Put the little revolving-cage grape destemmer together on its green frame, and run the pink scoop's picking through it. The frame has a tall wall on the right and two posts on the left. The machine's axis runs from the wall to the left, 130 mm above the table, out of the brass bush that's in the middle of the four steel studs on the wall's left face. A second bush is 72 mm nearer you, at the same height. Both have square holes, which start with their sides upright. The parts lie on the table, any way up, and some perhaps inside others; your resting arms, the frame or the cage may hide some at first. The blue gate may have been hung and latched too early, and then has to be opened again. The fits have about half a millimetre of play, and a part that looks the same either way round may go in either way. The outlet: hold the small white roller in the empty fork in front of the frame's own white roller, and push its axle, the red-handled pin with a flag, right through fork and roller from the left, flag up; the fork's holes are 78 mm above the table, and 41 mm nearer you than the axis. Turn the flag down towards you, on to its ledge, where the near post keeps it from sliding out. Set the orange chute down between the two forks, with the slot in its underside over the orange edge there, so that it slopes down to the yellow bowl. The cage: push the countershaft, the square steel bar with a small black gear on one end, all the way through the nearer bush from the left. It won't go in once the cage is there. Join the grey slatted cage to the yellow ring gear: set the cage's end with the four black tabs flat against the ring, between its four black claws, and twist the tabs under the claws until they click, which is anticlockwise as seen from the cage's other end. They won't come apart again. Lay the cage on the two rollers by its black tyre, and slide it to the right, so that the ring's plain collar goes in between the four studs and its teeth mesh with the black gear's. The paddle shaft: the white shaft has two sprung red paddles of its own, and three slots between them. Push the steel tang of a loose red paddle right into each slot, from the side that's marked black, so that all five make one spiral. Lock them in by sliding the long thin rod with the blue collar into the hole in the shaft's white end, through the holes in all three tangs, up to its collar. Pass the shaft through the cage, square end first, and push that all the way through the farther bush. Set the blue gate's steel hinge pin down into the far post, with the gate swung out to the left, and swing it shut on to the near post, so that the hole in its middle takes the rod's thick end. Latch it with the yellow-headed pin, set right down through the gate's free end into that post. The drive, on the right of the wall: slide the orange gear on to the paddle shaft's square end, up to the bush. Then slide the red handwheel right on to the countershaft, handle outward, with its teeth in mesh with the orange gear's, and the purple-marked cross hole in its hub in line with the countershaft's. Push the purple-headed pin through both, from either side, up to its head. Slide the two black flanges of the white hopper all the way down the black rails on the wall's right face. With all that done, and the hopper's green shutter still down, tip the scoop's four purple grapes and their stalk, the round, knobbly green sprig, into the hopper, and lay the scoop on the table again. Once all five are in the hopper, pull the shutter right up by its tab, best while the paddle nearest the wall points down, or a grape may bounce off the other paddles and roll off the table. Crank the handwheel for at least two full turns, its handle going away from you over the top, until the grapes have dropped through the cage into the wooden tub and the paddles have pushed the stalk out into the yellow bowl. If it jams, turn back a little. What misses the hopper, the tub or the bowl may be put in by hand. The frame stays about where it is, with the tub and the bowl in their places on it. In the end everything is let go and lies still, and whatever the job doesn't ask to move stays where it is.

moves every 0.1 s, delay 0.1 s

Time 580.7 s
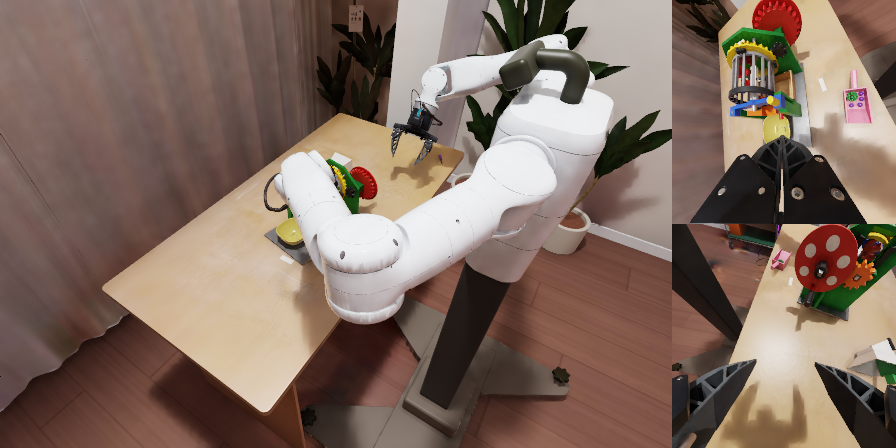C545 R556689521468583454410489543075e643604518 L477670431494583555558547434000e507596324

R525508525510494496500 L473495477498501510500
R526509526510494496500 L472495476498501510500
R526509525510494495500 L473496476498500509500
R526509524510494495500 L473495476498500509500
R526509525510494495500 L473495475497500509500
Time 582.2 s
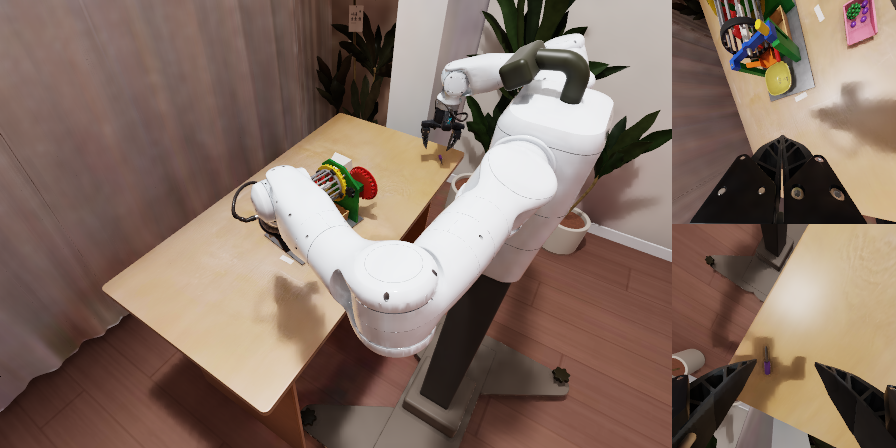C545 R591700557496600496400496506075e652603514 L457666413475583550542556429000e515597315

R514505510505498497500
R510504508504498498500
R510504507503498499500
R508503505
R508503505502499498500
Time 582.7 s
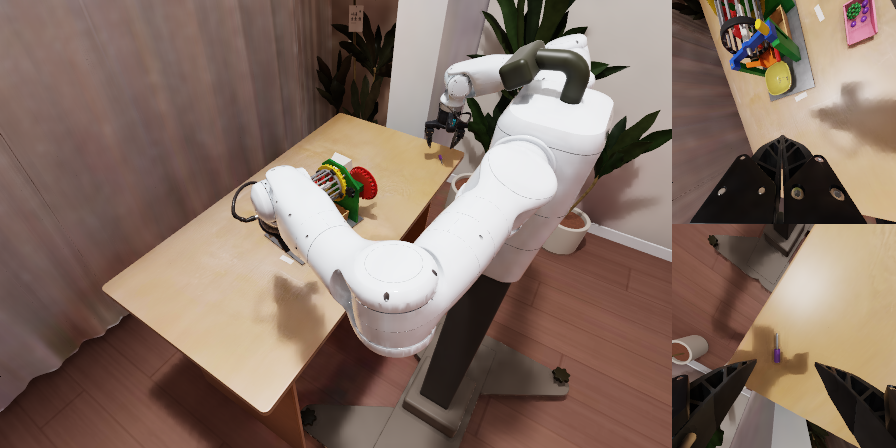C545 R595702561498600503400498502075e653603514 L457666413475583550542556429000e515597315

R507503506502499498500
R506503505502499499500
R506503504502499499500
R505502501
R503501500
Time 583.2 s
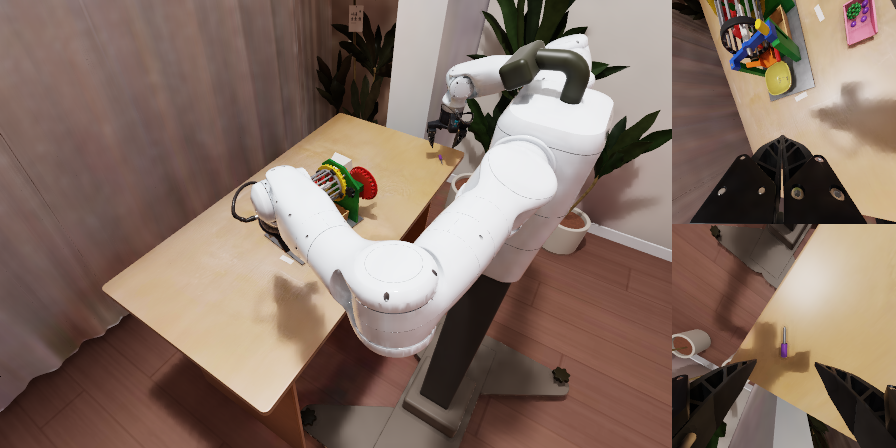C545 R598702564500600506400500500075e654603514 L457666413475583550542556429000e515597315

hold
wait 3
Re498497501
Re495492503
Re491487505
R497498501e487479506
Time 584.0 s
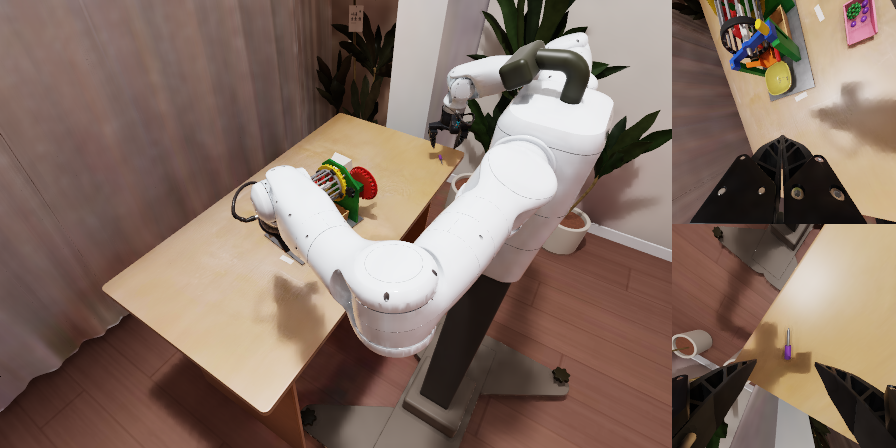C545 R599704563501600505400501500075e652600514 L457666413475583550543556429000e515597315

R497497503e482468508
R501496505e477461508
R506494507e473458507
R509493509502501498500e477465504
R510494508502501498500
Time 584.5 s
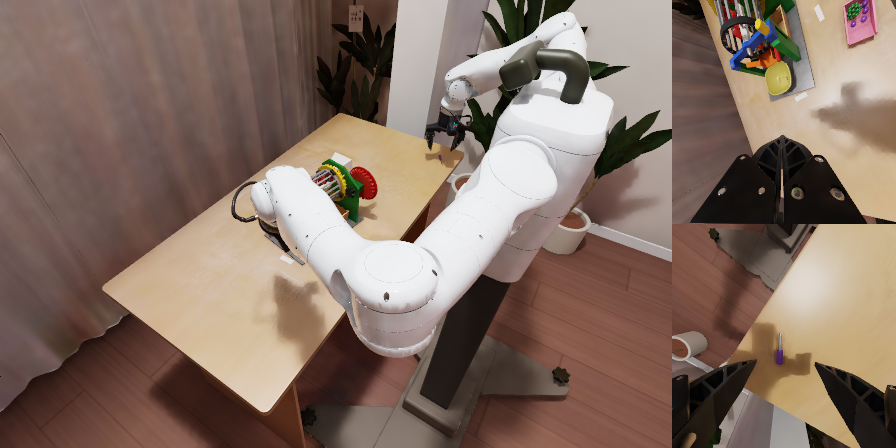C545 R597704562499600504400499499075e645591517 L457666413475583550543556429000e515597315

R506496505
R504497504
R503497504
R503497504
R502497503
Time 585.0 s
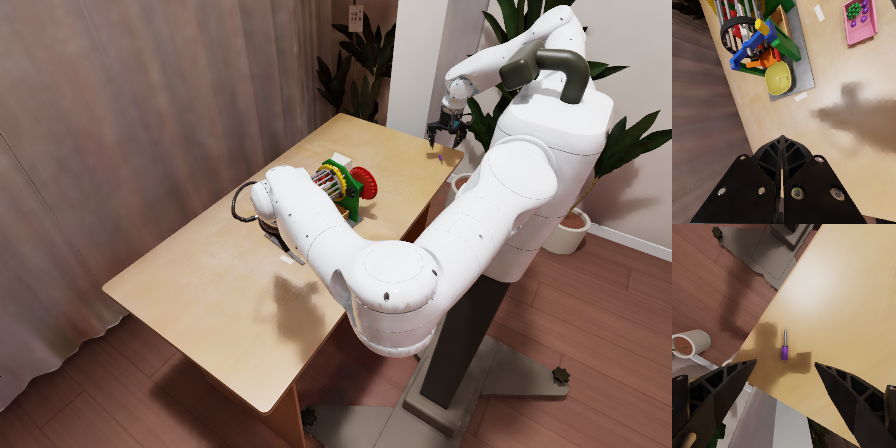C545 R598703563500600505400500500075e643587517 L457666413475583550542556429000e515597315

R501498502
R501499501
R501500500
hold
hold
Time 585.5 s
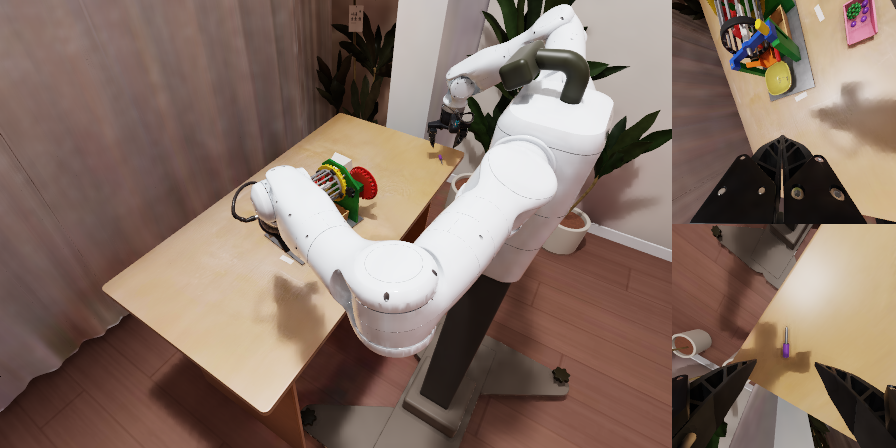C545 R599703564500600506400500500075e643587517 L457666413475583550542556429000e515597315

hold
R500504500500500500460
R500508500501499500460
R500509501501499499462
R499508500500499499480
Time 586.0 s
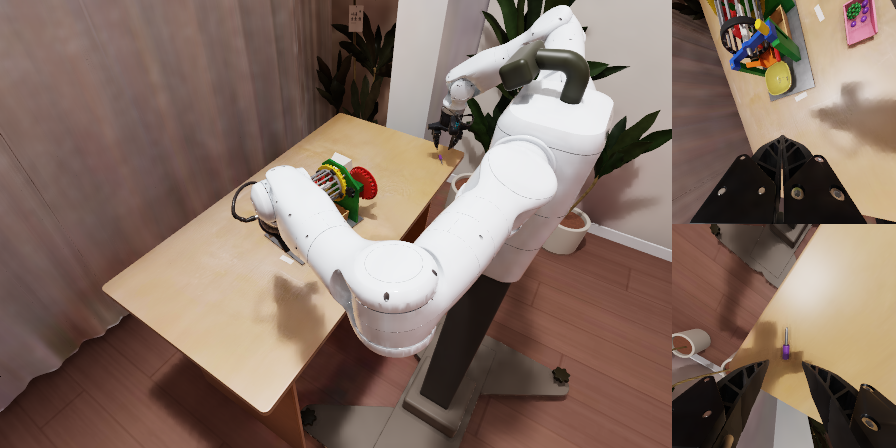C545 R599705564500600507400500500037e642588517 L457666413475583550543556429000e515597315

R499508501500499500492
R500509501
R501511502
R500511502
R501509501
